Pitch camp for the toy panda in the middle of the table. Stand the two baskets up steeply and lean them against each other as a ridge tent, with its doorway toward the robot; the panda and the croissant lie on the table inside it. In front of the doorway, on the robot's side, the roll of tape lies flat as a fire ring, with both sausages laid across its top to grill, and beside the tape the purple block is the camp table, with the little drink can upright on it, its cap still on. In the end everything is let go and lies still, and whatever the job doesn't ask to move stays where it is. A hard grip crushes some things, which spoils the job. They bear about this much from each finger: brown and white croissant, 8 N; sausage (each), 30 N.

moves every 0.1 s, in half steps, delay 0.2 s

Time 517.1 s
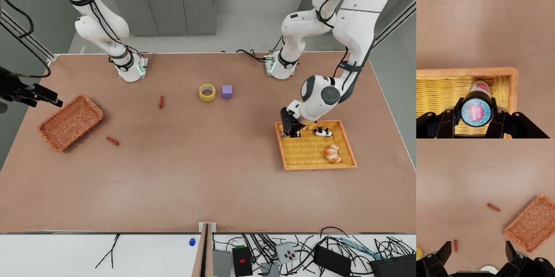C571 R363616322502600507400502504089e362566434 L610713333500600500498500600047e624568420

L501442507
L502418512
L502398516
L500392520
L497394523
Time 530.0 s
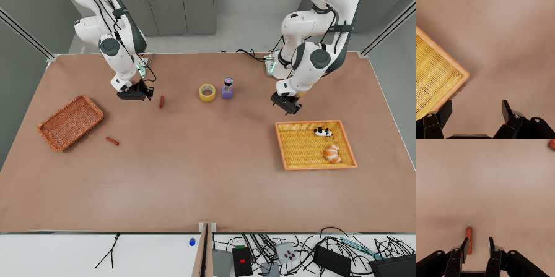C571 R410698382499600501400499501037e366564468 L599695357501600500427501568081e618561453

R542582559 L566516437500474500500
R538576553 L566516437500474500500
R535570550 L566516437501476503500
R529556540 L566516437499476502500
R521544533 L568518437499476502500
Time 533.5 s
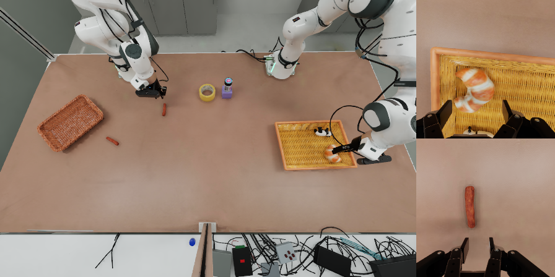C571 R420716396500600501400500504037e371564457 L673708301501600500401501489081e644582401

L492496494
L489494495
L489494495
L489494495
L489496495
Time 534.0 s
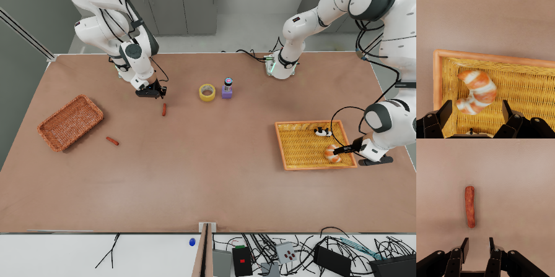C571 R420716396500600501400500504037e371564457 L673708300501600501401501488081e644583400

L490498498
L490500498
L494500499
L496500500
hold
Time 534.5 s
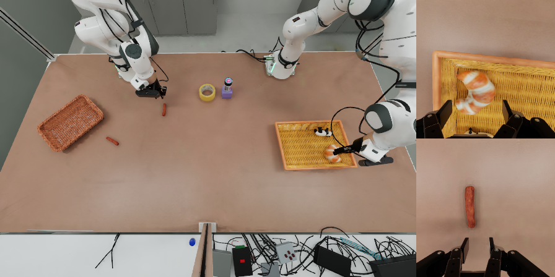C571 R420716396500600501400500504037e371564457 L672708300500600501401500488081e644583400

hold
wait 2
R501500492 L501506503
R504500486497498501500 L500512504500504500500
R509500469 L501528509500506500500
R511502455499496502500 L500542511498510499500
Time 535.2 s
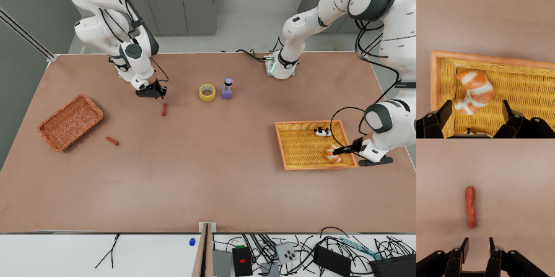C571 R420715395500600500400500504037e372564457 L672708300500600501401500488081e644584400

R514506436 L500560511498510499500
R516512426501494503500 L501570509496512498500
R515526433501494503500 L503576508496510498500
R514540441 L504574506497508497500
R507538462 L507552505497506497500
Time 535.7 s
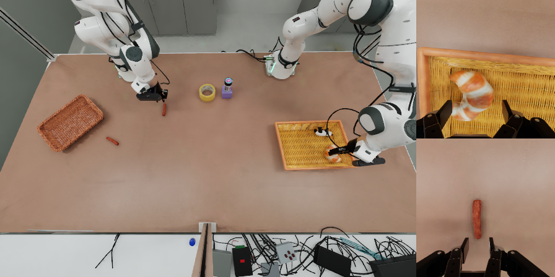C571 R424714386501600499400501501037e373564450 L671717301499600501400499490081e645586397

R504546476 L507540503497506497500
R500546485 L510528502497506497500
R498544488 L510522502497506497500
R498534490 L511516500498506495500
R498530490 L509512499498506495500
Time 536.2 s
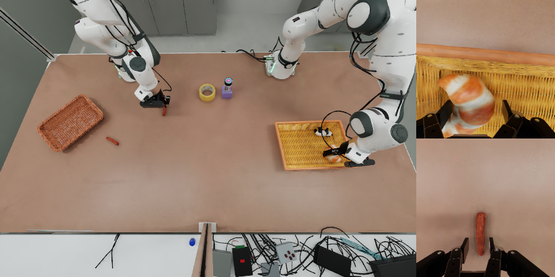C571 R425721382501600500400501500037e376566438 L670725302498600501400498490081e646590394

R496526490 L509510499498506495500
R496524490 L510508498498506495500
R495524491 L510508498498506495500
R496522494 L510508498498506495500
R498522495 L510508496498506495500
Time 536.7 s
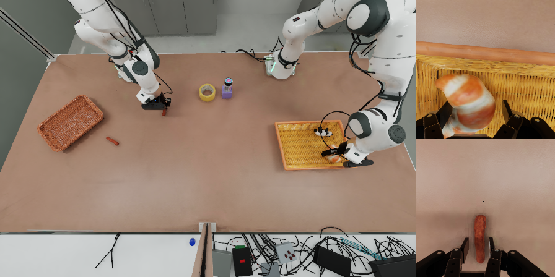C571 R425726381501600501400501501037e377568431 L670727302498600502400498490081e646591394

R498522495 L510506496496506494500
R500516496 L510506496496506494500
R501512498 L510504496498506495500
R501506498 L512504498498506495500
R501504498 L509504499498506495500
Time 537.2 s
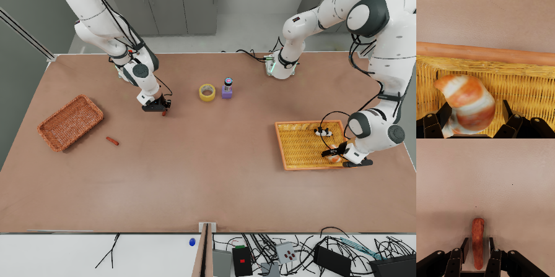C571 R425729381501600501400501501037e377569428 L670728302498600501400498490081e646591393

L508504501499506497500
L505502504
L503500503
hold
hold
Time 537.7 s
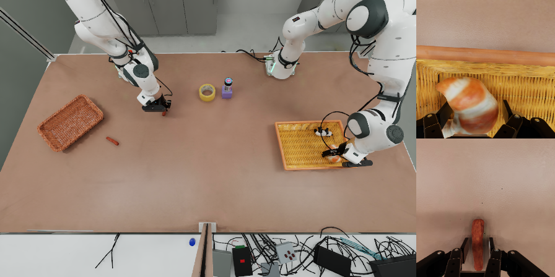C571 R425729381500600500400500501037e377569427 L672728301500600501400500494081e646591393

hold
hold
hold
hold
hold
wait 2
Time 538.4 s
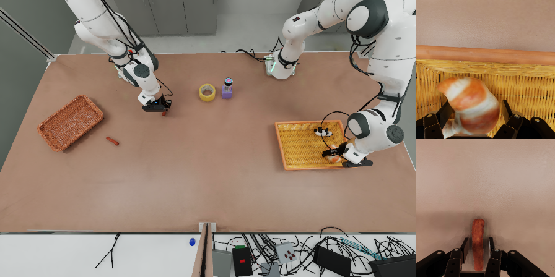C571 R425729381500600500400500501037e377570427 L672728301500600501400500494081e646591393

L496498500
L495498502
R500500500500500500475 L495498502500500500480
R500500500500500500475 L497498501500500500480
R500500500500500500476 L499498502500500500481
R500500500500500500492
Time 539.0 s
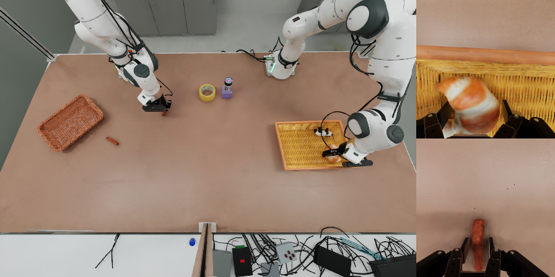C571 R425729381500600500400500501020e377570427 L672728301500600501400500494063e647591393

R500500500500500500494
R500498500500500500494
R500492500500500500494 L501490503
R500486500 L499484502
R500468500 L499464502
R499450502 L498446504
R495434502 L498424506
R488420502 L499408508
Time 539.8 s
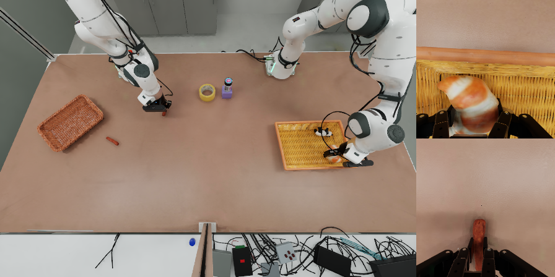C571 R426728380501600500400501502018e377569429 L672726301500600500400500494061e646590394

R482428501 L498416510
R479442504 L495432511
R480460507 L493454512
R478472510 L491470511
R479478513 L492476509
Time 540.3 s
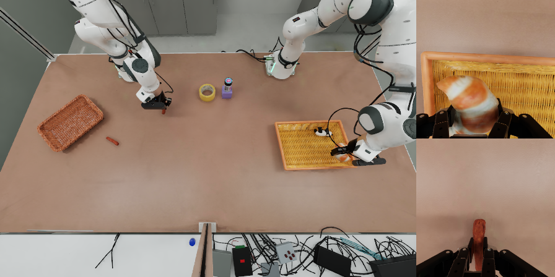C571 R427719379501600499400501502018e376567436 L673713300501600499400501494061e645585399

R479482515 L492482508
R479482513 L493478506
R481482514 L493476506
R481482514 L493476506
R481482514 L493478506
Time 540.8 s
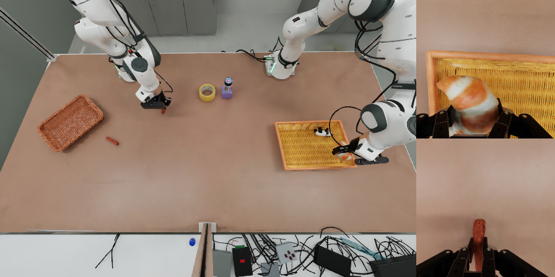C571 R427719379501600499400501502018e376566438 L673711301501600500400501494061e644583400

R481482509 L493484506
R485484505 L493488506
R489488500 L493490506
R496494498 L493490506
L494490504
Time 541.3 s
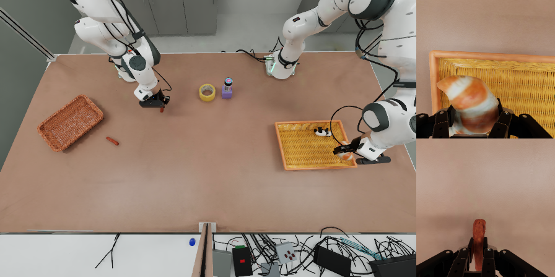C571 R425717381500600500400500501018e375565442 L673709301501600500400501494061e644583401

R504504500 L493492501
R504504500 L494496499
R504504500 L496500500
R504504500 L496502498
R504504500 L498502499
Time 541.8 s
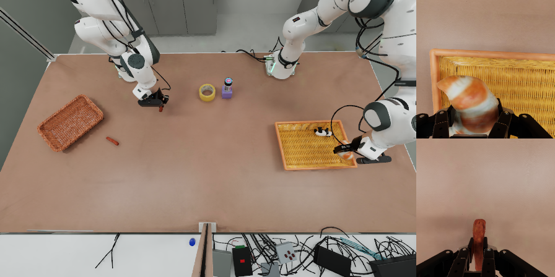C571 R424716381500600499400500501018e375565444 L672708302501600501400501494061e644582402

R504504500
R504504500
R504504500
R513504501 L494502499
R520504504 L485502500
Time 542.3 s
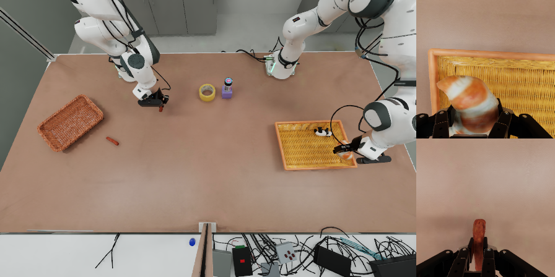C571 R424716381500600499400500501018e375565444 L672708302500600501400500494061e643582402

R538500512 L464502502
R556498517 L444500504
R577496524 L423498507
R590494529 L410496507
R599494533502502501490 L403494509497496497500
R600494531 L402494511497496497500
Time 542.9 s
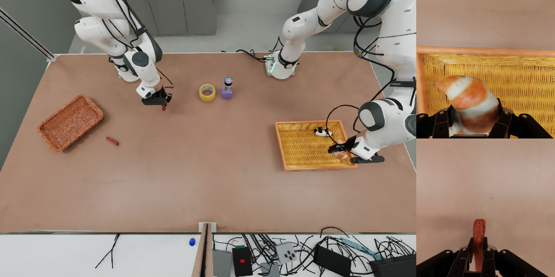C571 R432715384500600499400500499018e376565444 L662709303499600502400499496061e641581402

R599496529 L404496511497496497500
R595496527 L407496510495496496500
R594498525 L409496509495496496500
R596498525 L409496509495496496500
R596498525499500502490 L410496507498496495500
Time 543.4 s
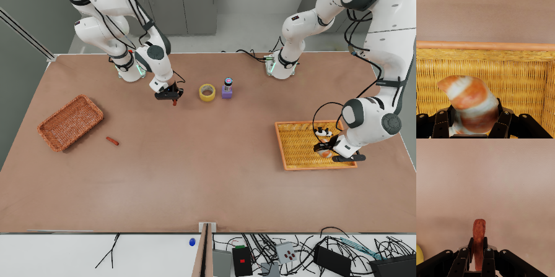C571 R449713391501600500400501498018e379566441 L643708305498600502400498497061e635578404

R596498525 L410496507498496495500
R596498525 L411496506496496494500
R596498525 L411496506496496494500
R596500525 L413496506496496494500
R596500525 L413496506496496494500
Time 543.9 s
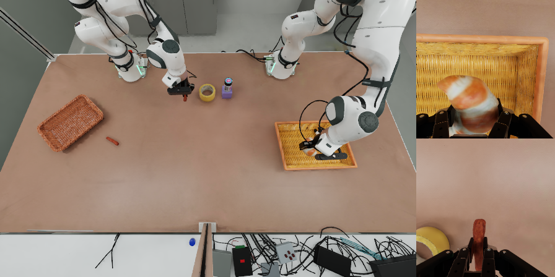C571 R465711397501600501400501497018e383568436 L625708307498600502400498496061e630576406

R598500524497500503490 L413496505494498493500
R598500524 L414496503494498493500
R599500522 L414496503494498493500
R598502520 L416496503494498493500
R597504517 L417496502494498493500
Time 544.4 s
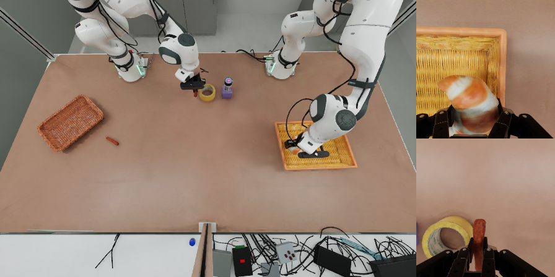C571 R481709404501600501400501496018e389572431 L606708310497600503400497496061e625576406

R595506516497502503490 L417496502495498491500
R584518512496502505490 L416496499495498491500
R574528505494504504490 L414498498495498491500
R555542497494504504490 L413498496494498493500
R540552493493504501490 L412500493494498493500
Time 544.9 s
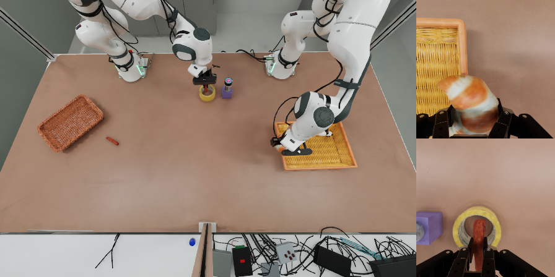C571 R496708410501600503400501495018e396576427 L588708313497600503400497497061e620576407

R525548487493504501490 L411504489494498493500
R519540486493504501490 L409508485494498493500
R520526484492504499490 L407514483496498494500
R520516484490504498490 L405522479496498494500
R519512486490504498490 L405530479496498494500
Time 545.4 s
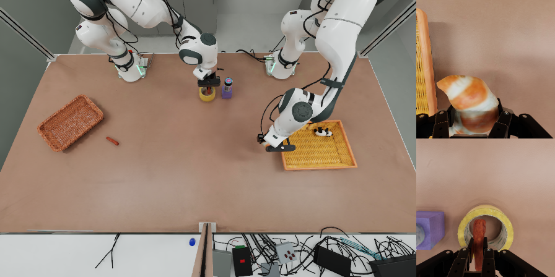C571 R498714411499600504400499495018e401581423 L571707317498600502400498497061e614576407

R518510488490504498490 L403534478498498495500
R518510488490504498490 L402534480498498495500
R516510487490504498490 L400534479498498495500
R515510489492504499490 L400532479497498492500
R511508494 L400532479497498492500
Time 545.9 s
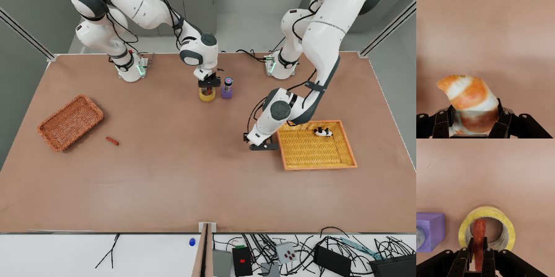C571 R499715410499600502400499495018e402581423 L554710319497600502400497498061e608580404

R506506496 L400532479496498494500
R502502496 L400534479496496494500
L400534479496496494500
R499496497 L400534479496496494500
R498496499 L398534479496498494500
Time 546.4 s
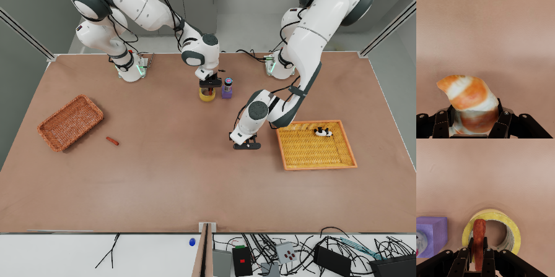C571 R501716409500600500400500497018e403582423 L536712321498600502400498499061e601585401

L398536479496498494500
R497498501 L398536479496498494500
R497498501 L398538480496496494500
R497498501 L398538480496496494500
R497498501 L396538480494496493500
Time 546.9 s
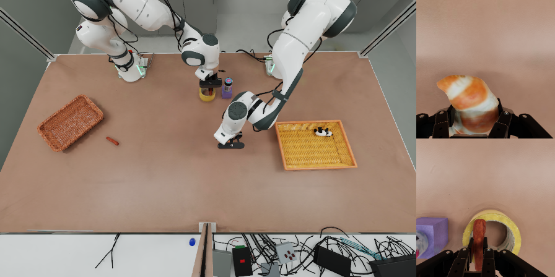C571 R501716409500600500400500497018e403582422 L519715323498600503400498500061e593592398

R497498501 L398540479494496493500
R497498501 L405540477493496495500
R497498501 L428536474493496495500
R497498501 L443542471492496494500
R497498501 L455544472492496492500
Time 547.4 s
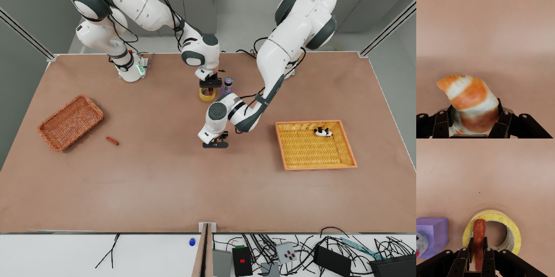C571 R501716409500600500400500497018e403582422 L501718325497600503400497500061e585601396

R497498501 L462544473492496492500
R497498501 L470540474492494492500
R496498500 L477540473492494492500
R496498500 L485540474492494492500
R496498500 L489540476492496492500
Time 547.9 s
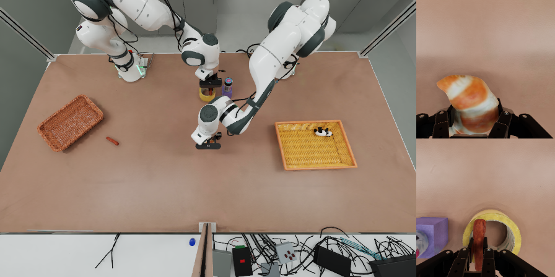C571 R501716409500600500400500497018e403582423 L495722325497600504400497501061e580607395

R496498500 L490540476492496492500
R496498500 L490538476492496494500
R496498498 L490538476492496494500
R496498498 L493538475492496494500
R496498498 L493534475490496493500
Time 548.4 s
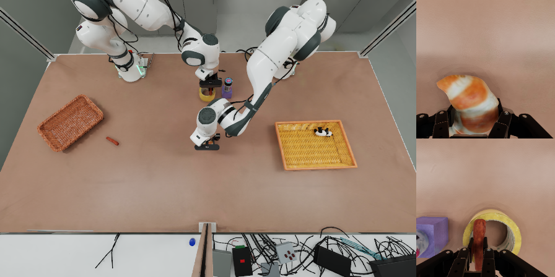C571 R501716409500600500400500497018e403582423 L495725325498600504400498500061e579610394

R496498498 L493530475490496493500
R496498498 L490526476490496493500
R496498498 L490522476489496495500
R496498500 L490522476489496495500
R496498500 L493522475492496494500
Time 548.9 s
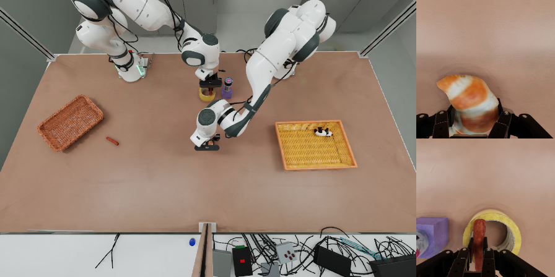C571 R501716409500600500400500497018e403582423 L494727325498600505400498501061e578612394

L492520479493496497500
L492516483494496498500
L494508489
L498500495
hold
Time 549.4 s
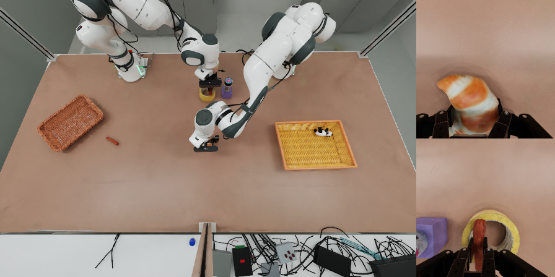C571 R501716409500600499400500497018e403582423 L494730322501600500400501499061e577615394

L504496502
L506498502
L505498504
L503498503
L503498503
L503498503
L503498503
L503498503
R502502501500500500514 L503498503502500501516
R502500501500500500510 L503496503502500501516
R502500501500500500510 L503496503502500501515
